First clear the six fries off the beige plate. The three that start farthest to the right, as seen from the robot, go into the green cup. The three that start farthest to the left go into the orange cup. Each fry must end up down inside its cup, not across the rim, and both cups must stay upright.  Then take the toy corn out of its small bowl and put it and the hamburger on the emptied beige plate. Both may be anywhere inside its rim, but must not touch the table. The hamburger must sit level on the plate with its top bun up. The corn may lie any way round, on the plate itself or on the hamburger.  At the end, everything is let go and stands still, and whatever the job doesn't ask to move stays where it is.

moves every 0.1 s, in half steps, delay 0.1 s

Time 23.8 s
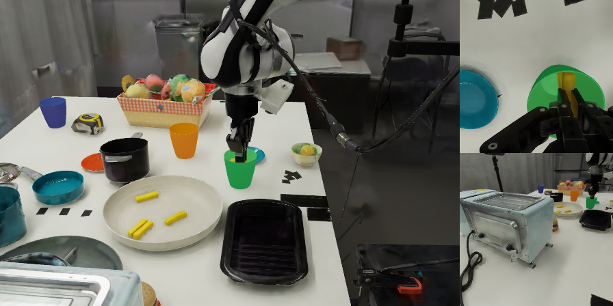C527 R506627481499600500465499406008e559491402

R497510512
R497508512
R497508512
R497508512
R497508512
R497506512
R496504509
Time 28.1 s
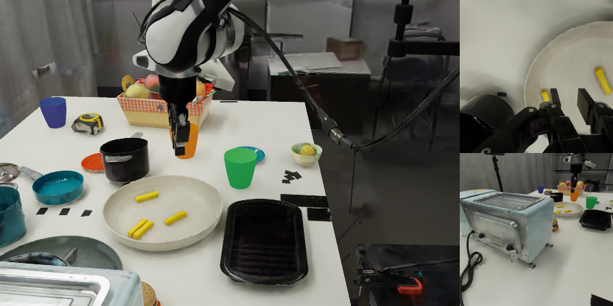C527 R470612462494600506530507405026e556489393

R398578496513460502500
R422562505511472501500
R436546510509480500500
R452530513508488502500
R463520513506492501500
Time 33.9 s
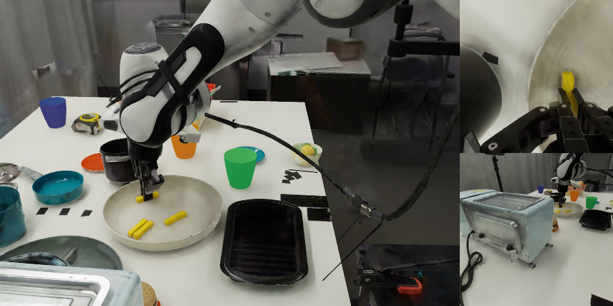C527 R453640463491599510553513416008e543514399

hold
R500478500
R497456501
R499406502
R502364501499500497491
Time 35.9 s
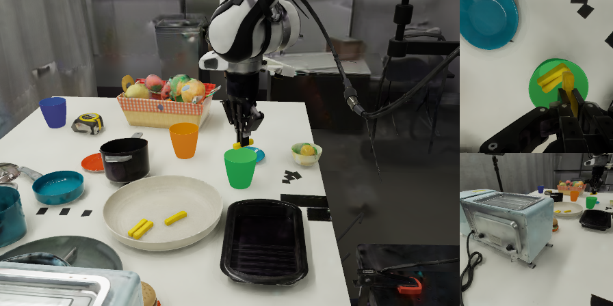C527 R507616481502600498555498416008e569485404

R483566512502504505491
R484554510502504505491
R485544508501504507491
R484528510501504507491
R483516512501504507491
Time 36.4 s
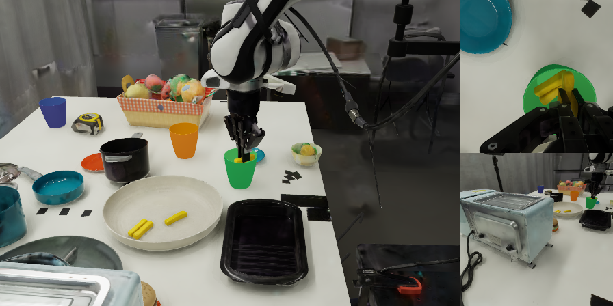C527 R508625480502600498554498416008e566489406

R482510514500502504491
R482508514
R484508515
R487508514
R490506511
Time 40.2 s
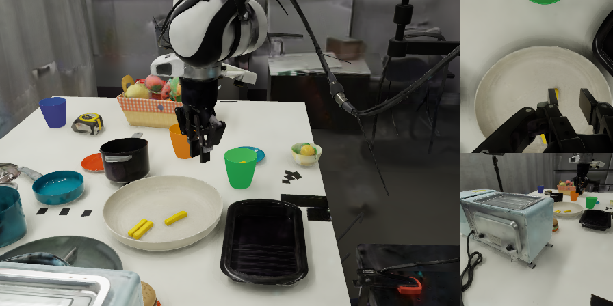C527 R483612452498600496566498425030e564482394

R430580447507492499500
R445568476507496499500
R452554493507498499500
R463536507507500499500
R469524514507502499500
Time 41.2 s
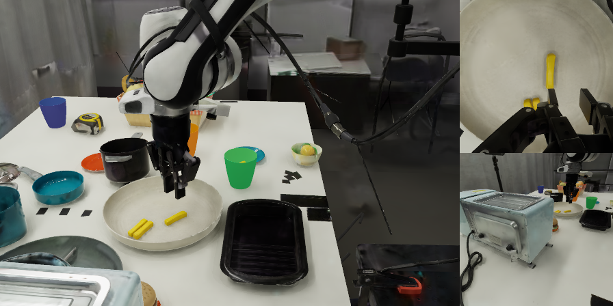C527 R472623439499600496571498430030e556488393

R487512509
R493508506
R499502506
R503498504
R504496502
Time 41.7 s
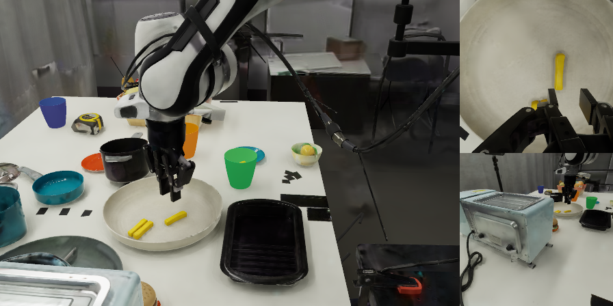C527 R470625440499600498570500429030e555490393

R503496499
R504496497
R504496497
R504496497
R503496499
R503496499
R503496499
R503506504
R505516509
R505538509
R504560511498502499500
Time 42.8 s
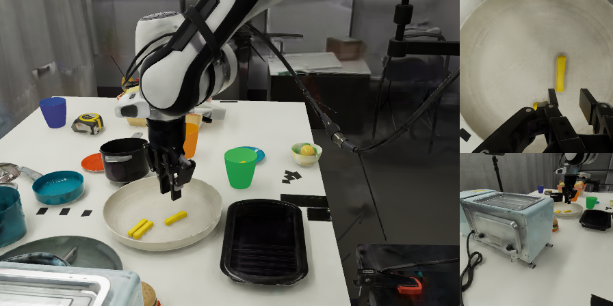C527 R470625441499600499570500429030e554491393

R504576506
R500582504
R496570505
R493558506
R493540506
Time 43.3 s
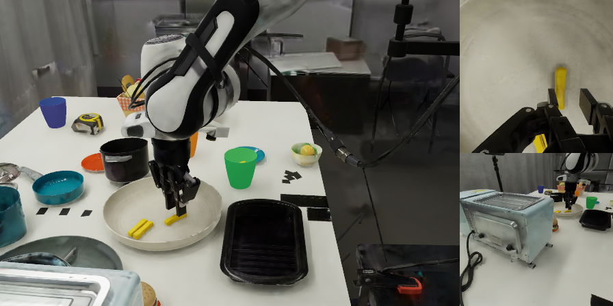C527 R472635441500600499570499428030e552495395

R494530504
R494520504
R493516506
R493512506
R493512506
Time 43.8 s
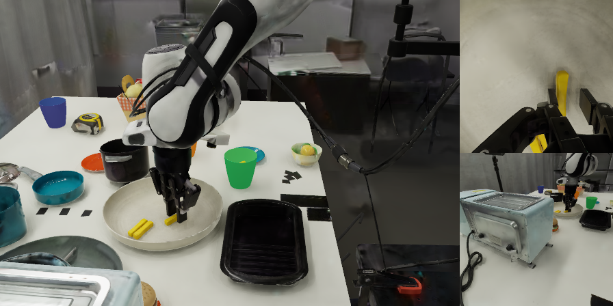C527 R472638441500600499570499428030e550497396

R493512506
R494512504
R494512504
R496510505
R496506503
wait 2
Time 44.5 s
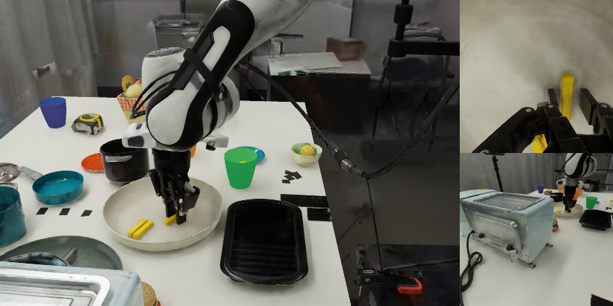C527 R472640442500600499570499428030e550499397

R498496495
R500498496
R502498496
R502498496
hold
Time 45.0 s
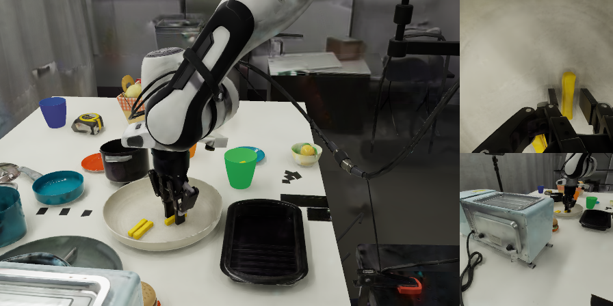C527 R471640442499600498570499428030e550499397

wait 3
R503498499500500500469
R503498499500500500469
R503498499500500500472
R503498499500500500482
R503498499500500500491
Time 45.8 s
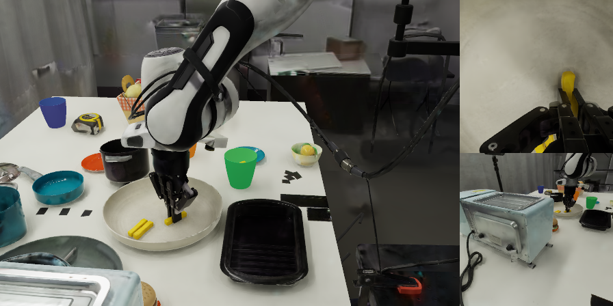C527 R471640442499600498570499428009e550499397

R503498499500500500491
R503498499500500500491
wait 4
R503478499
R500458500
R502410501502498501491
R503370499502496501491
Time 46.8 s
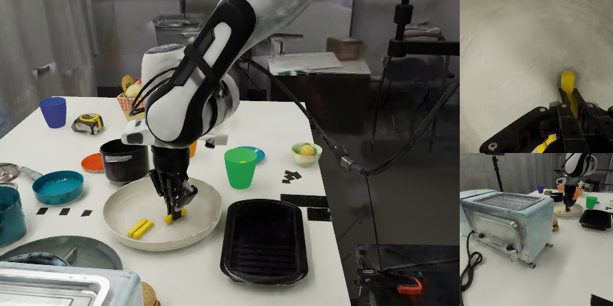C527 R471637442498600499570500428009e551497396

R508344526504494500491
R511336552506492501491
R514376602510490502491
R516424640512488503491
R511470669514486504491
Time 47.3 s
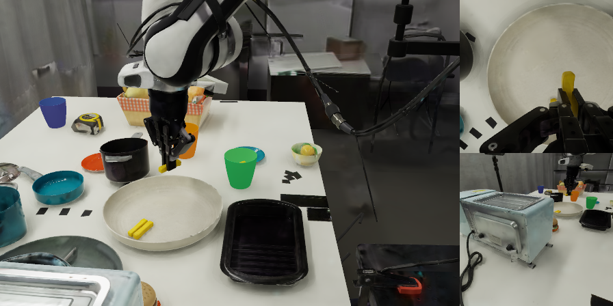C527 R469611452493600503572508431009e559486394

R500498683516486503491
R486512690515484505491
R474516696517484506491
R466518698519484507491
R465518700518484509491
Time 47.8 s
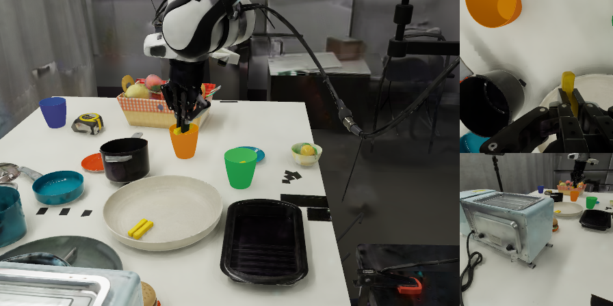C527 R473606483487599511576517438009e561491404

R464526689516486508491
R464536680513488506491
R466554639509490504491
R467566602505492503491
R472574560
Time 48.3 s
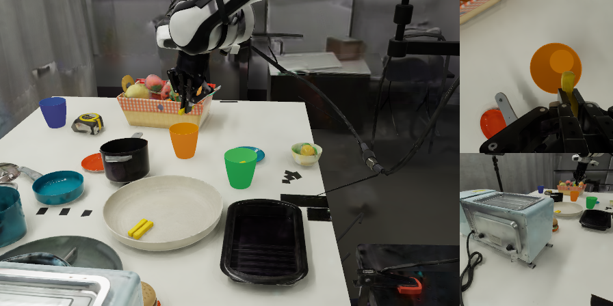C527 R472608514481596520579527445009e560508416

R473574534
R478572518
R481568511
R487564509
R489562508
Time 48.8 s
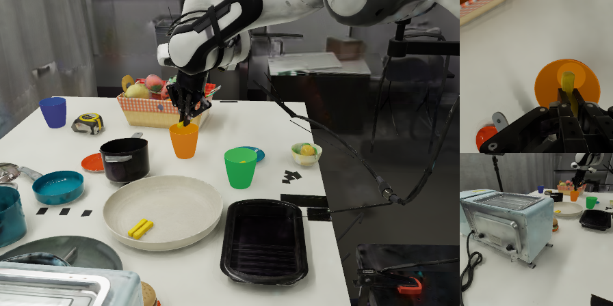C527 R470620519480596519580527446009e558521421

R491552505
R494542504
R491530505
R491520505
R491514505
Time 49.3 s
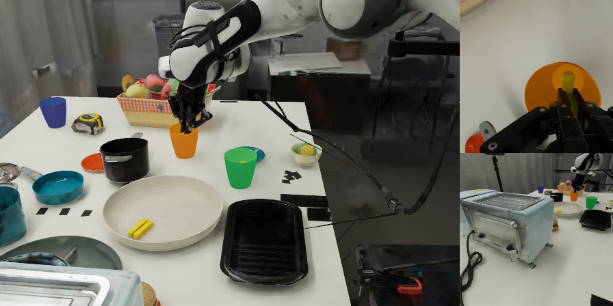C527 R470626518481596519580527446009e557525421

R491512505
R491512505
R491512505
R493512506
R495510506
R497508505
R498502504
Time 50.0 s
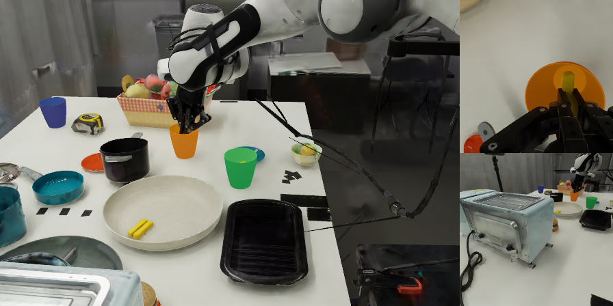C527 R469628518481596519580527447009e557527421

hold
hold
hold
hold
hold
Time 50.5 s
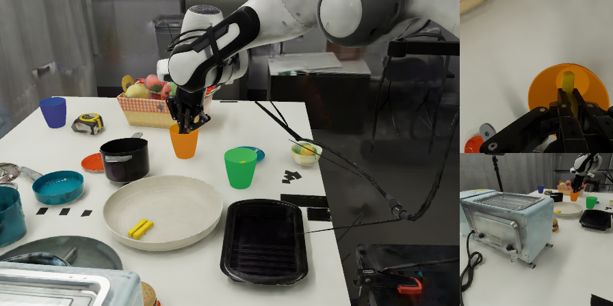C527 R469628519480596520581528447009e557528422

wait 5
R503500499500502500514
R503500499500502500512
R504500497500500500512
hold
hold
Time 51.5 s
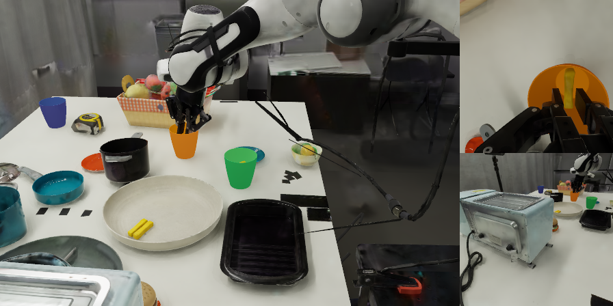C527 R469628519480596520580527447021e557528422

hold
hold
hold
R501496498
hold
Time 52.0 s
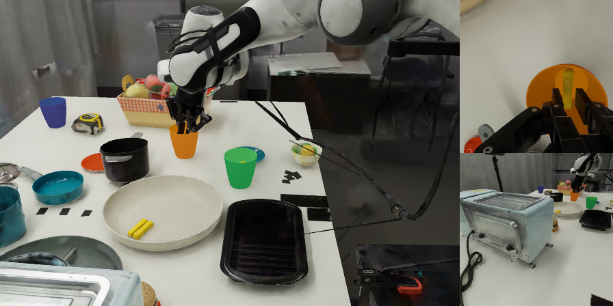C527 R469628519480596520580528447021e557527422

hold
R500480500
R499460502
R498418490498500499500
R498382477495500496500
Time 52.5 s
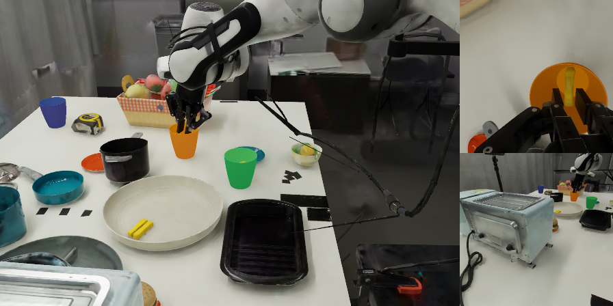C527 R469625519480596521580529447021e557524421

R492396419491498491523
R489422369488498488523
R485464325485496484520
R487494303484496482511
R490508301484496482500
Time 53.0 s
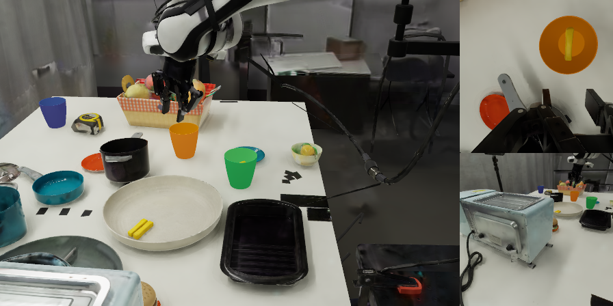C527 R463609504481597517582525449043e557509414

R496510308484498482500
R497506315484498482500
R496502321485498480500
R494506325487498481500
R491512328488498483500
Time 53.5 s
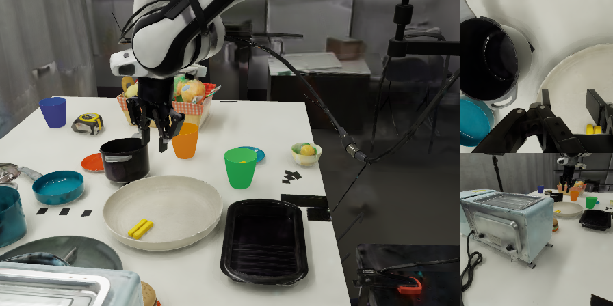C527 R458612466490599506586512451044e555497402

R490532343490498484500
R490552358490500484500
R493556393493500488500
R493556421495502491500
R493544455496502494500
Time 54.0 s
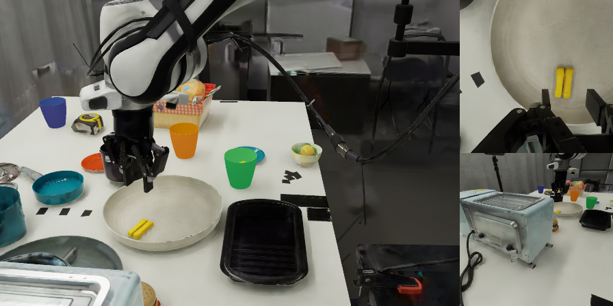C527 R455619436497600499588502453044e552494394

R488538474
R486526493
R485518504
R482512509
R483510512
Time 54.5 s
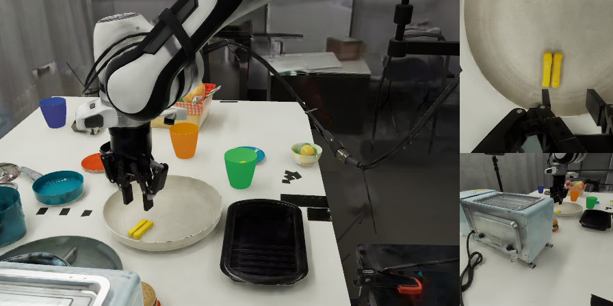C527 R456623429500600497589499454044e550495392

R481510511
R481510511
R483508512
R486508511
R489504510
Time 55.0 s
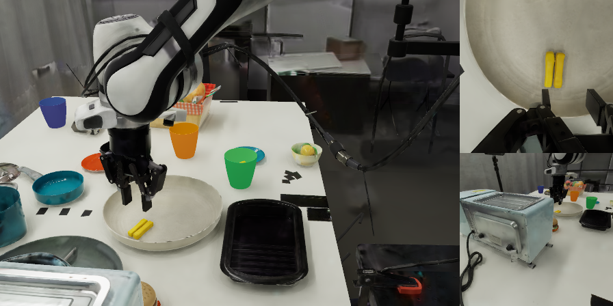C527 R455624430499600497588499453044e550496393

R492502507
R496500503
hold
R503498499
R505498498
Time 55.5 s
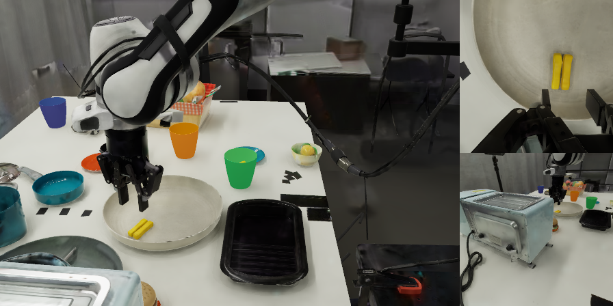C527 R454625431499600498588500452044e548498393

R505498498
R505498498
R504498497
R504498497
R504498497
R504498497
R505508504
R505516509501502498500
R505538513501504498500
R502558514500506500500
R497570512
R491574509
R486564507
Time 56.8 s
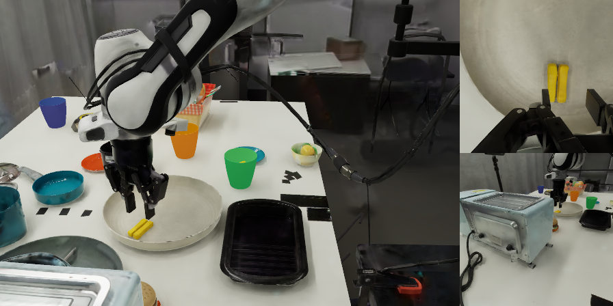C527 R456632432502600498587497450044e547500394

R486552507
R486536507
R488524506
R488514507
R488508507
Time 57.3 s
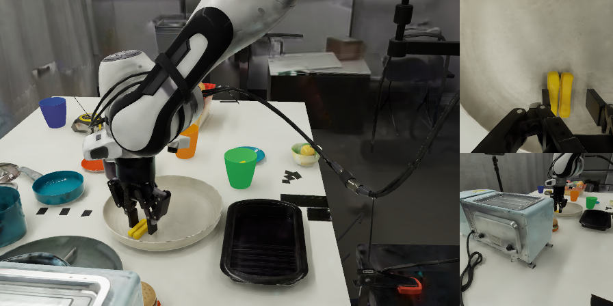C527 R457639432502600497587497450044e545505395

R488506507
R486506507
R488506506
R491506505
R494504504
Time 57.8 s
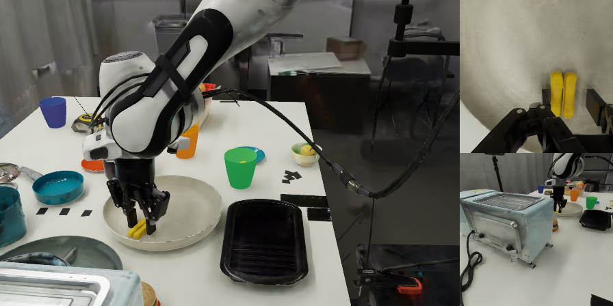C527 R456640432500600498587499450044e545505395

R496502503
hold
hold
hold
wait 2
R500500500501500498460
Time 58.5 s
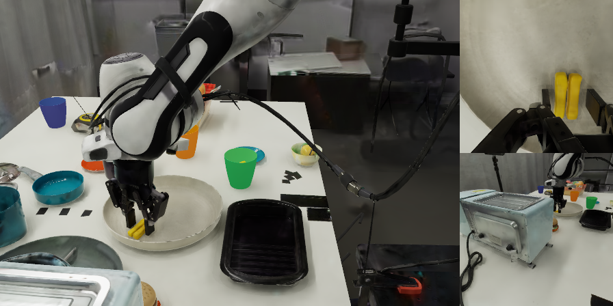C527 R455640433499600498587500450044e544506395

R500500500501500498460
R501500498499500497460
R501500498498500499469
R503500499498500499478
R503500499498500499481
